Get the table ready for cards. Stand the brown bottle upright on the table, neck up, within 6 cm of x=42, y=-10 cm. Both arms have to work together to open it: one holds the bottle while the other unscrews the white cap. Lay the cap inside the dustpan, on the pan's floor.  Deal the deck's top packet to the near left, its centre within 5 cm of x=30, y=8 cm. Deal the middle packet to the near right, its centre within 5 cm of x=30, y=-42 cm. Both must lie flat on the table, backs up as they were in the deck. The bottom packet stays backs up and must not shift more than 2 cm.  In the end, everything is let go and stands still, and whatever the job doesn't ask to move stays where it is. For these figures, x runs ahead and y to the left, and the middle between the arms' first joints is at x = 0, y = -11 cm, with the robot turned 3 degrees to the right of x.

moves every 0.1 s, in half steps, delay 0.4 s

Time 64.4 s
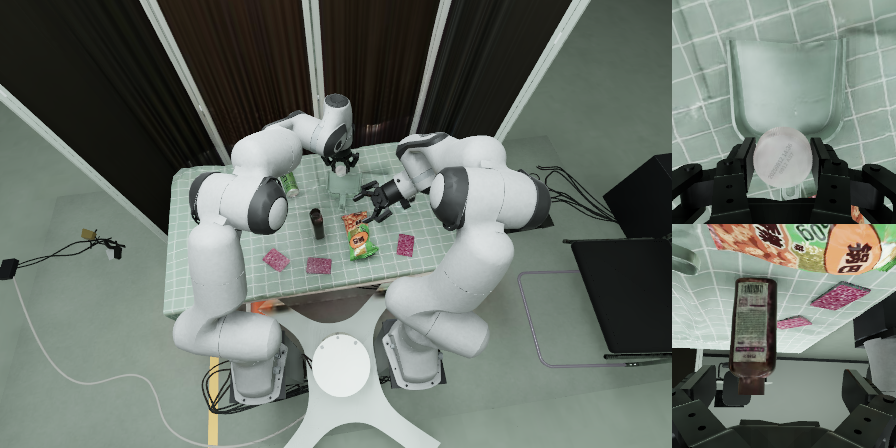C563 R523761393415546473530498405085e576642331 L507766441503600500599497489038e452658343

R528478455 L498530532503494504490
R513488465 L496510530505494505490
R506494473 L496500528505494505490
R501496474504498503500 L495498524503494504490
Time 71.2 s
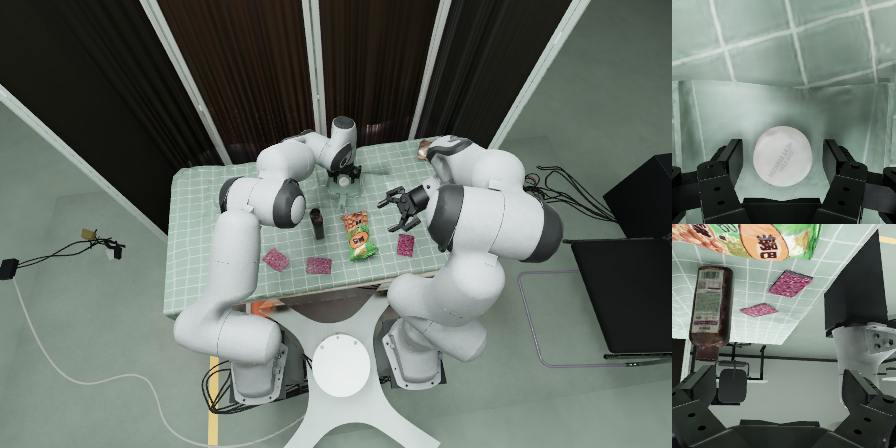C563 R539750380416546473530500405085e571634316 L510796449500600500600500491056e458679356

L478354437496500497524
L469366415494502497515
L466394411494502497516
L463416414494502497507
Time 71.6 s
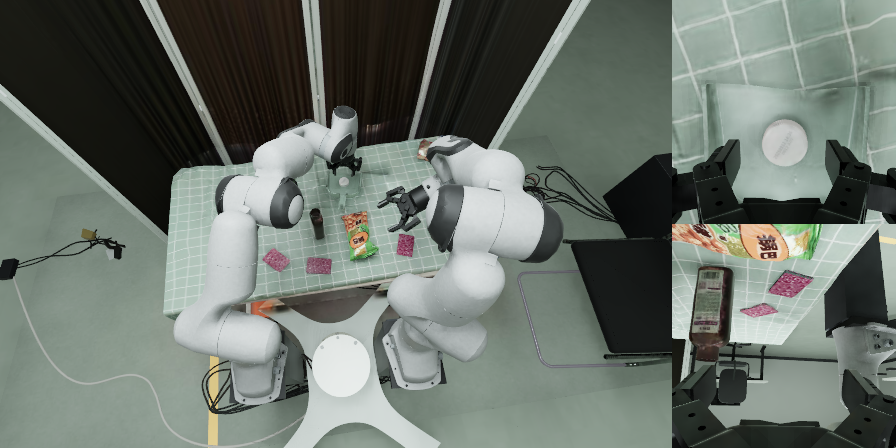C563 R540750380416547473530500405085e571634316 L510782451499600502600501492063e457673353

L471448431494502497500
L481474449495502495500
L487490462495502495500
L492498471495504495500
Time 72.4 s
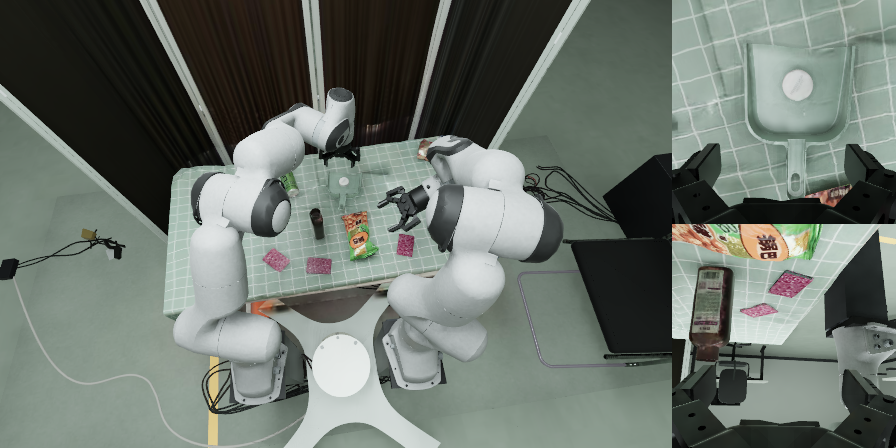C563 R540750380416547473530500405085e571634316 L505759441498600501600502493085e453655340

L499494494
L500496498
hold
L503504504
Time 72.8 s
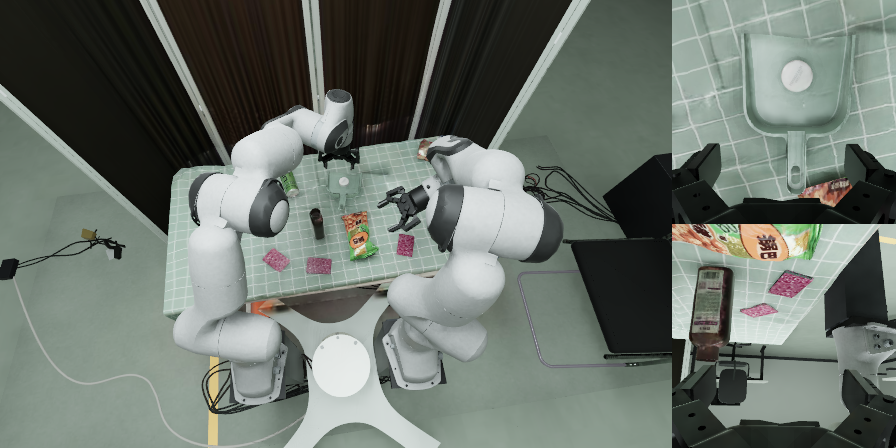C563 R540750380416547473530500405085e571634316 L505759438499600499600501492085e452655339

L503504504
L503504504
L501504504
L501502504
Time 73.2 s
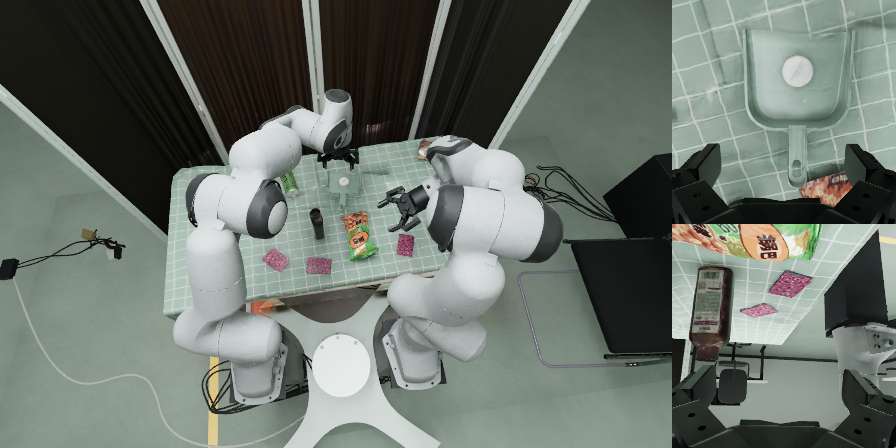C563 R540750380416547473530500405085e571634316 L504758437500600499600500492085e452653338

L501504504
L501504504
L501504504
L501504504
L501504504
L501502504
L501502504
L501500504
L501500504
L501498504
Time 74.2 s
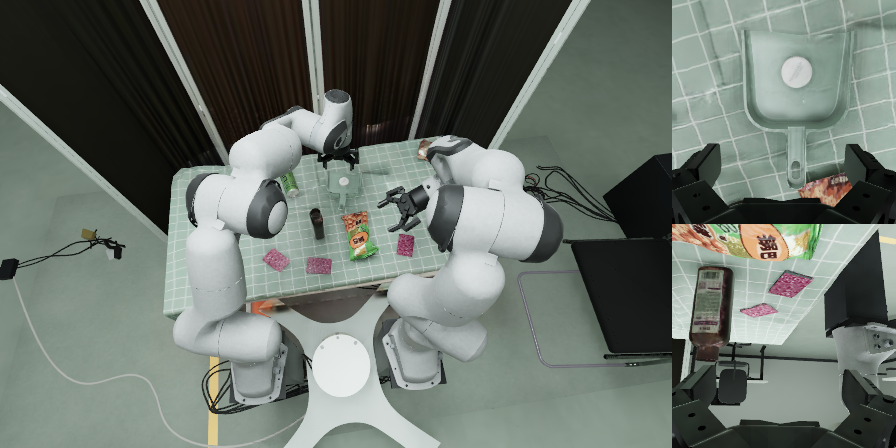C563 R540750380416547473530500405085e571634316 L505758437500600500600500491085e452653338

L501498504
hold
hold
hold
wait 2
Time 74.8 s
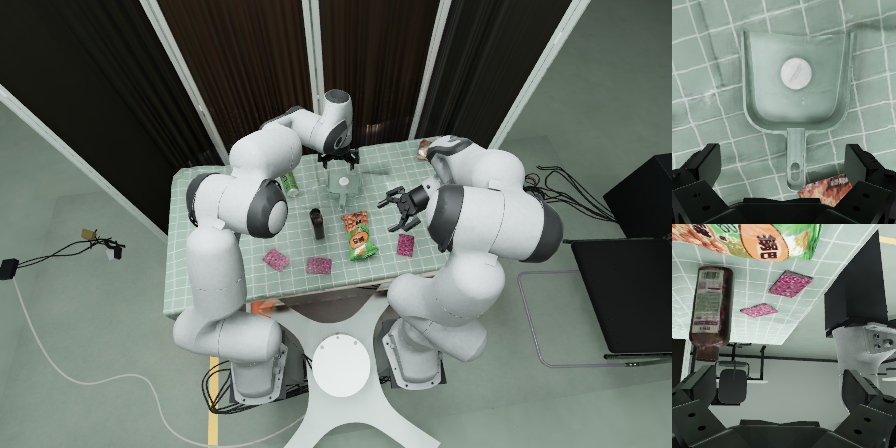C563 R540750380416547473530500405085e571634316 L505758438500600500600500492085e452654339

hold
hold
hold
hold
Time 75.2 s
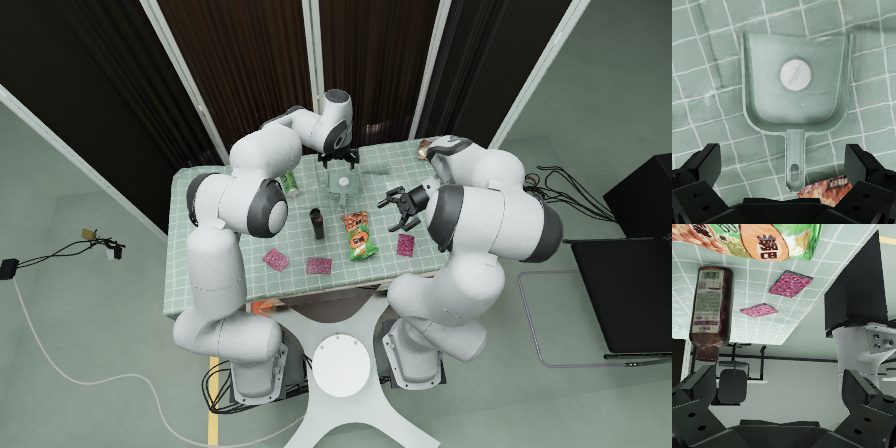C563 R540750380416547473530500405085e570634316 L505758438500600500600500492085e452654339

hold
hold
hold
hold
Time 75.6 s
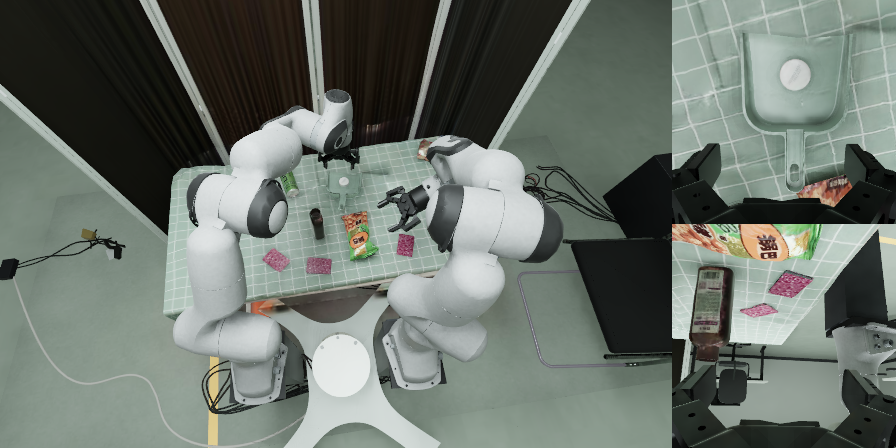C563 R540750380416547473530500405085e570634316 L505759438500600500600500492085e452654339

hold
hold
hold
hold
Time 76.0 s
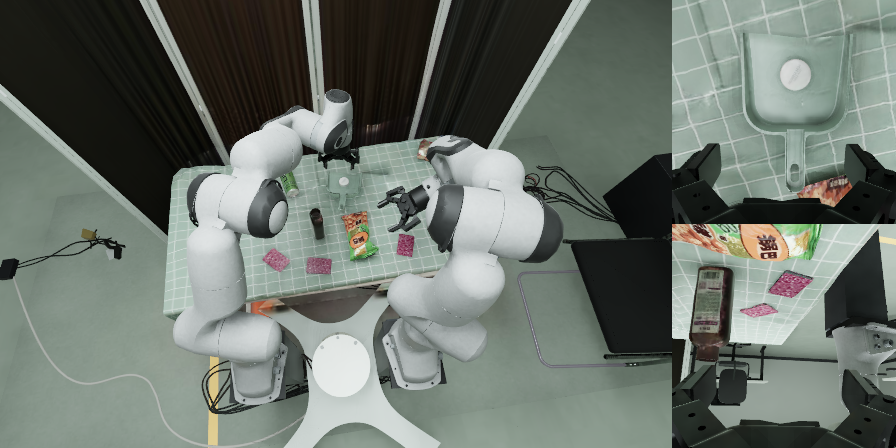C563 R540750380416547473530500405085e570634316 L505759438500600500600500492085e452654339

done
